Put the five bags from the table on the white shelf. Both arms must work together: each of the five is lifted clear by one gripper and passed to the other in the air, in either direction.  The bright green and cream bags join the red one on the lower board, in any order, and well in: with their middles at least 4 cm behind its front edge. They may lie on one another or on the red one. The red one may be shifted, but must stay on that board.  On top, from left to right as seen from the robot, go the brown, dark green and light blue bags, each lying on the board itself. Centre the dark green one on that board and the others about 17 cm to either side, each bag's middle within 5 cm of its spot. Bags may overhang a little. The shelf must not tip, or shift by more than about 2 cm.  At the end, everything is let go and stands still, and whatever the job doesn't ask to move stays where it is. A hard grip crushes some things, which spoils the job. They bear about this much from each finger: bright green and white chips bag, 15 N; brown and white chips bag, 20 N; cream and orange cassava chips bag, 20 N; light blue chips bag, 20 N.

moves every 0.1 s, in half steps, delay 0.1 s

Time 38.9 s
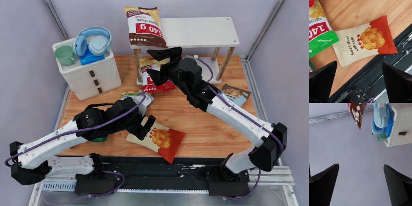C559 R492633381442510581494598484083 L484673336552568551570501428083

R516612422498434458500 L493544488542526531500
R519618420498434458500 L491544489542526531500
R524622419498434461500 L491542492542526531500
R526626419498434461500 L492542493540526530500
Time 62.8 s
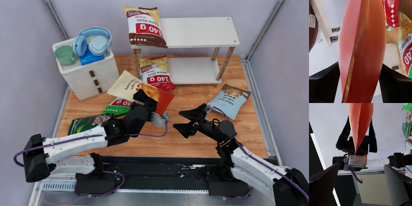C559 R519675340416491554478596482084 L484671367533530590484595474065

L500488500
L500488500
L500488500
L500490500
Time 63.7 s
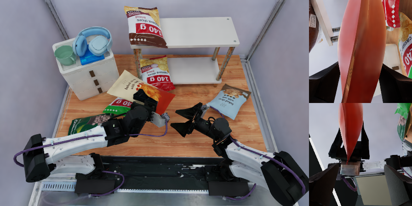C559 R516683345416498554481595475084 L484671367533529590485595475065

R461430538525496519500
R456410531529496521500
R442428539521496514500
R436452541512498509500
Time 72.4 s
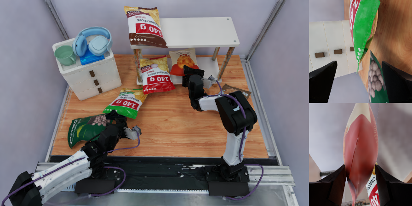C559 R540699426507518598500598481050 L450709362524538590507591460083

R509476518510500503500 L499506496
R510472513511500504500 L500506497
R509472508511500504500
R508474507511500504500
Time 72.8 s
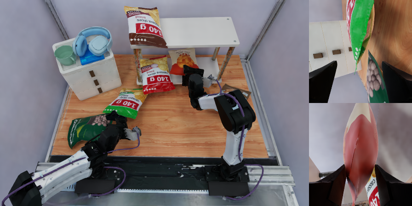C559 R540699427507518598501598482050 L450710361524539589506591459083

R508474507510500503500
R508474507510502503500
R510476507510502503500
R510476507510502503500
R510476507510502503500
R510476507510502503500
R510474507510502503500
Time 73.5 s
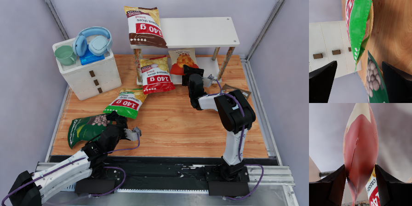C559 R540699427506518598501598482050 L450710361524539589505591459083

R509476506510502503500
R505482504507500502500
R501486502
R501490502
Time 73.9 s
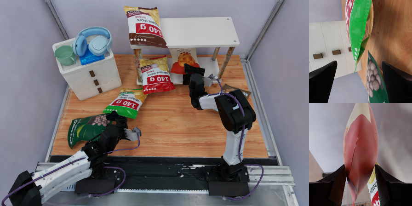C559 R541697428507515599500599485050 L450710361524539589505591459083

R501490502
R501490502
R501490502
R501490502
R501490502
R501492502
R501492502
R501492502
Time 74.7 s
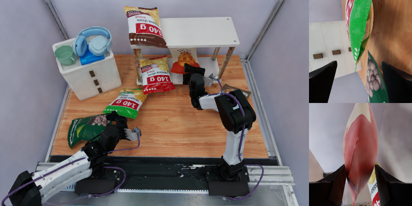C559 R541697428507515599499599485050 L450710361524539589505591459083

R500494500
R500494500
R500496500
R501508502502502499506 L501504512
R500518503 L505508524500500497500
R501538504503506500500 L510514543
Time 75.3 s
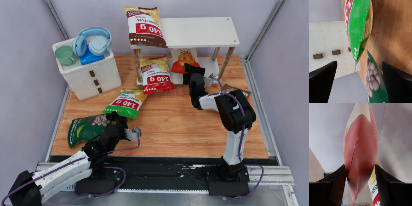C559 R541697428507514599499599486050 L450711361524540588504591458083

R501556504502506499500 L515512559503500490500
R501554504503508500500 L525502569509502486500
R503544500504508499500 L534490574515504483500
R503518498506508501500 L541478580519506483500
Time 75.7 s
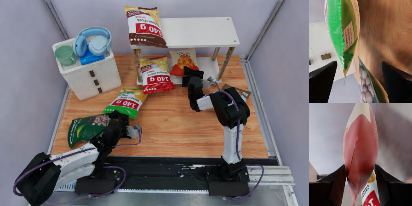C559 R541704429508514599500599486050 L449719366520548586501587451083

R505504496506506501500 L543468583523506480500
R504502495502504499534 L545458582523506480500
R501504494500504500534 L547454578523508480500
R501510494499504498525 L548456569519510483500
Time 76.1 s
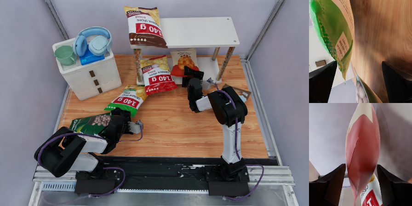C559 R542705430510511599498599489058 L450725374518549586502587450083

R501516494496504498500 L550464565515512483500
R501516494495502496500 L552468558513514485500
R500518493493502498500 L549474551510514487500
R499522496483502498500 L538476536509512488500
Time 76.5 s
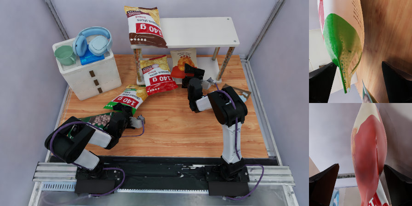C559 R542704430510509599498600491083 L452724381518544588504589455083

R500526497474502499500 L532476528507512490500
R500530500458502502500 L530478523507512490500
R500526500448502505500 L527478522506510491500
R497516482440500508500 L526478521506508491495
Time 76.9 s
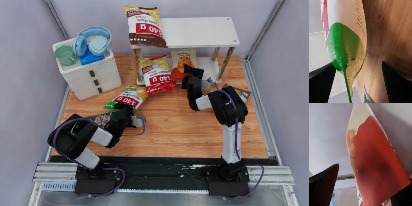C559 R542708431511518598499598482083 L454724382520543588505590456083

R498512464436500509500 L523478520506508491495
R498526428440502508500 L523478520506508491491
R498540398446502506500 L522480519504508492491
R498546396457502503500 L522482519504508492491
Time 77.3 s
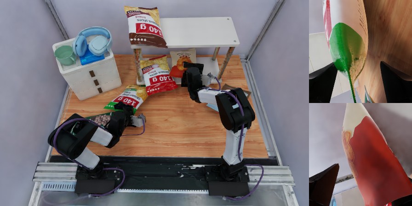C559 R541704430509537592495593463083 L454723383521542588505590456075

R495540385466502501500 L523484517502508493491
R491530383473502501500 L522486516502508493491
R495522395479502499500 L522486516502508493491
R502498400484502495500 L521490514501506494491
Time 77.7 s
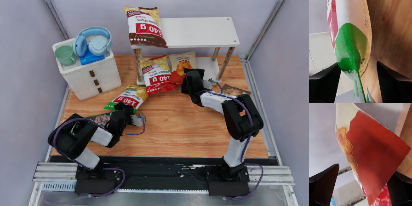C559 R539704418507547588494588453083 L454722383521540589506590458063

R507486404487502493500 L520492513501506494491
R512498417487504490500 L520494513499506496491
R515512428487494480500 L517496512498506494491
R518528438487484467500 L516498511496506495491
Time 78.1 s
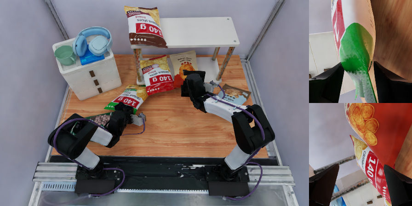C559 R536695409504545589495589456083 L454721384521538590507591459052

R523540437486474455500 L516500511496506495491
R517532437490466450500 L516500508495506496491
R513518442495462451500 L523500490495506496491
R516514445500460450500 L528498471495506496491
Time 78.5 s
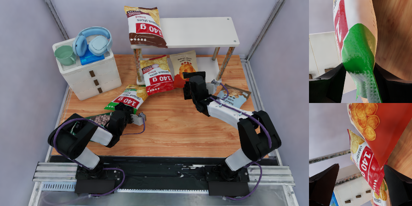C559 R537694404502544590510589456083 L454721384522538590507591460046

R515516448502460450500 L535498443495506496491
R514518449504460452500 L536496422495504496495
R507524457501468462500 L519496435496500495495
R508522458502470463500 L510494437499494496495
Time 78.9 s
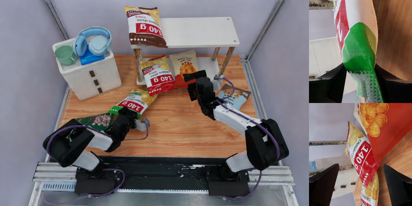C559 R539690399493538592537587467083 L461720376528540587503591458044

R508522458505468461500 L504492436499488496506
R510524460502474466500 L500492447499486496500
R510520460506474465500 L505488441501488494500
R508516461508472464500 L501486439501484494500
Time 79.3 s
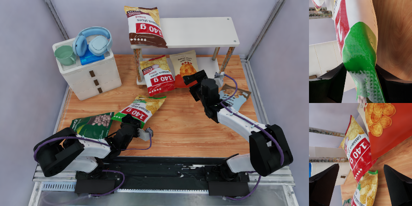C559 R540688396486533593552583478083 L466720365531541586501590457044

R509524463504476469500 L495486451504482495500
R511522461506474465500 L499484446502484493500
R510518460511472461500 L496482445504480492500
R510518454516468458500 L494462456504480492500
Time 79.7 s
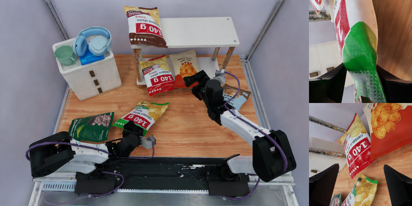C559 R541685394480528594564576491083 L468720355531541586500590457044

R510516454519468455500 L499442473504482492500
R510514457520468454500 L493430498503480490500
R507514457523468455500 L492422509507480490500
R507516457523468455500 L493414510508484491500
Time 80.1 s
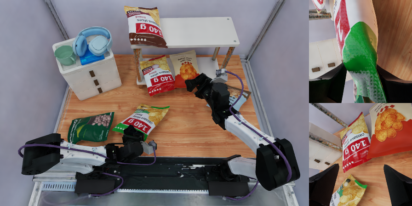C559 R543682390472520594577563510083 L469717349529543585500589455044

R507518457523470455500 L494408509507486492500
R506518458525470453500 L500396510508488491500
R504518459525472453500 L502390509508490491500
R504522459528472454500 L502392509512498496500
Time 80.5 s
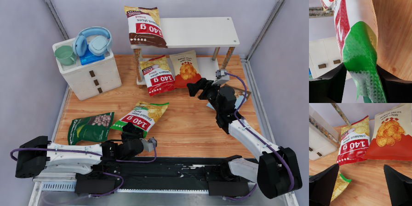C559 R545679386463511592585544529083 L469708349528543586501589455044

R504522459528474454500 L500394507513504500500
R502524460528474454500 L504400509514510499500
R501522459528476454500 L513402510514516495500
R500522460529476455500 L520406513512520493500
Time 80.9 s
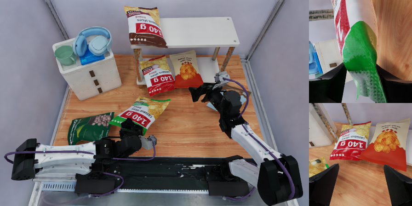C559 R546676383455503589588519544083 L469698349531541586497591458044

R500524460529478455500 L525406513511522491500
R501526462527480457500 L527408515511522489500
R501528462527480457500 L528410517511524484500
R501528462528480458500 L531412517511524481500
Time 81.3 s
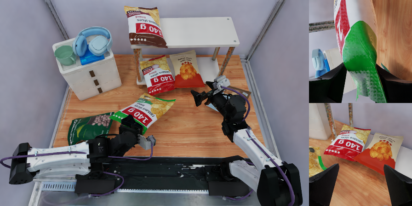C559 R547673379447495585585493553083 L472692350540540582490591461044

R498530461530482457500 L533408517511526479500
R496532462530482457500 L539404518513526477500
R495530461530482457500 L543400517515528473500
R496528462528484458500 L543396517517528469500
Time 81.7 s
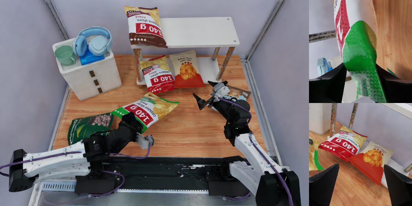C559 R548670375440489579577466554083 L474689351549541577484591462044

R496530462528486458500 L543392517518528468500
R495534464528486461500 L545386519520528467500
R496538465528486461500 L545382519520528467500
R494538466528488461500 L546380518520530464500
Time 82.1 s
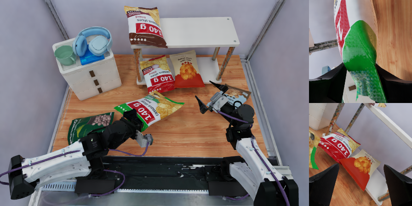C559 R549667370432484572565440548083 L477686353558539572482592464044

R493536465528488461500 L546380518523530465500
R492532463529488463500 L547380519523532465500
R493534465528488464500 L549380521524532466500
R493538468526490462500 L549374521526532465500
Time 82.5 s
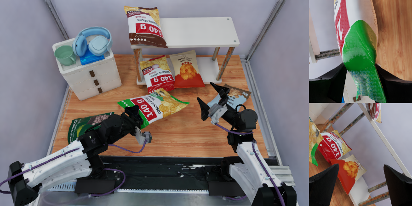C559 R548664366427482566552422536083 L480683355566536566483593467044

R491540469525490463500 L549370518527532467500
R490540467526490465500 L549368518529534465500
R491542469524490466500 L549362521530534464500
R491544469524492466500 L548360524530534464500
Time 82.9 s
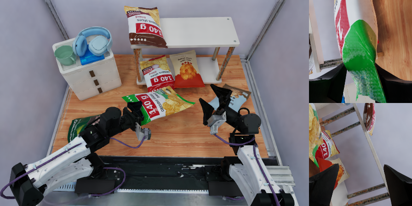C559 R548660360421480557534407514083 L484679359576532557483594469044

R493540470526492468500 L550360522532534466500
R493544480512494476500 L540370512531526468500
R493548485505494481500 L536372510531524468500
R496552491501494484500 L530376510531522471500
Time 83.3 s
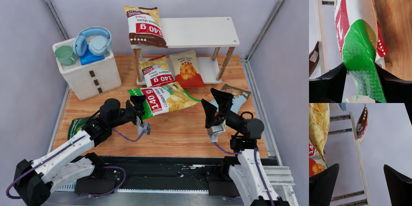C559 R547656355416480551520402494083 L489675363583527550486595472044

R497552492499496486500 L528376514529518473500
R498552494496496488500 L525380516528516474500
R496552498490498493500 L519386508529514475500
R497554500486498495500 L516390508527512477500
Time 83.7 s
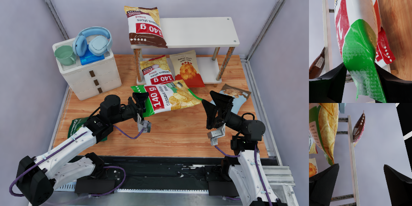C559 R547655352414481547511402481083 L492671364587522544488596476044

R500554503486498495500 L514392509527510477500
R500556503486498495500 L517390512527510477500
R500556503486498495500 L517390515527510477500
R499556506483500498500 L511394511526508478500
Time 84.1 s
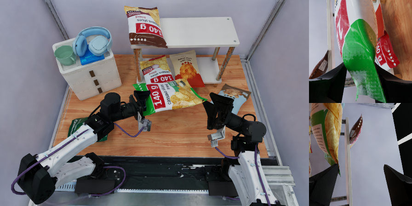C559 R546654350412482545507404474083 L494669365589519541489597477044

R502556509480500500500 L508398507525506481500
R503556513476500501500 L505400504525506481500
R502560516472500503500 L504404505525504481500
R503560518471500505500 L504406505524504482500
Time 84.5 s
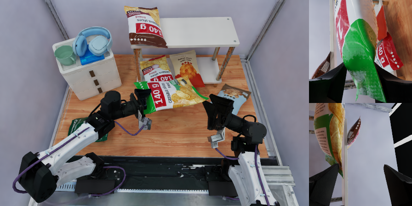C559 R546654349412482543505405470083 L495668365590518539490597478044

R503560518471502505500 L504408505524504482500
R503560518471502505500 L504408505524504482500
R503560518471502505500 L502408506524504482500
R503562518469502506500 L502408506524502482500
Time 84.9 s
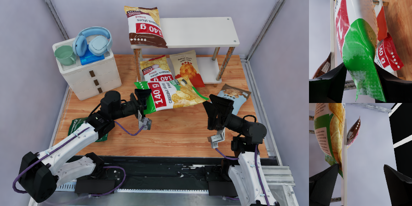C559 R546653349412482543504405469083 L495668365590518539490597479044

R505562519469502506500 L502408506523502480500
R505562519468502504500 L502408506521502481500
R503562520468502504500 L502408506521502481500
R503562520468502504500 L502410506521502481500
R505560519469500506500 L502410506521502481500
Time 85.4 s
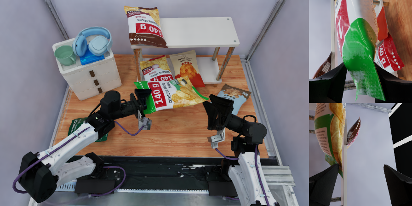C559 R546654349412482543504405469083 L495668365590517539490597479044

R503558518469500506500 L502410506521502481500
R503558518469500506500 L502410506521502481500
R503560520468500507500 L502410506521502481500
R503560520468500507500 L501416504521502484500
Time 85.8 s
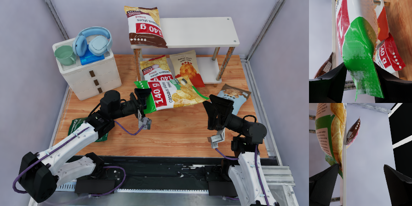C559 R546653349411482543504405468083 L495667365591517539491597480044

R503562520466500508500 L501436502517502487500
R503562520465500507500 L502462499511502491500
R503564520465500507500 L500482497506502495500
R503564520465500507500 L499490498
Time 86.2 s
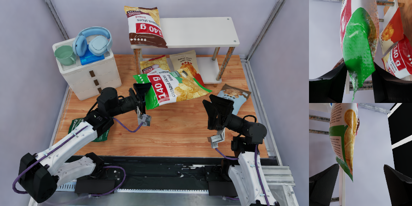C559 R546653349411482543503406467083 L496657366592508539497599487043

R503564520465500507500 L497492500
R503564520465502507500 L497494500
R503564520465502507500 L497494500
R503558518468502507500 L497494500
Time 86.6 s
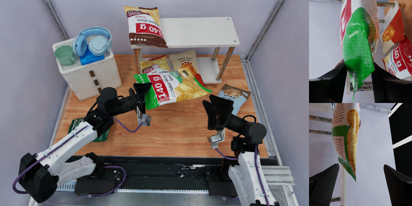C559 R546654349411482543504405468083 L496657366592507538497599488043

R504548515472502506500 L497494500
R504544515475502507500 L497494500502498499506
R504542515475502507500 L497494500
R503542513475502507500 L497496500
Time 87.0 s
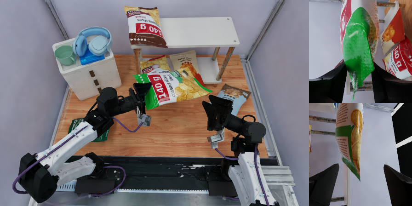C559 R546656349412483544504404472083 L496657366592507538497599488043

R495544519472506506500 L497496500
R488546524470510507500 L497496500
R483546531469514509500 L497496500
R484542535470518507500 L497496500
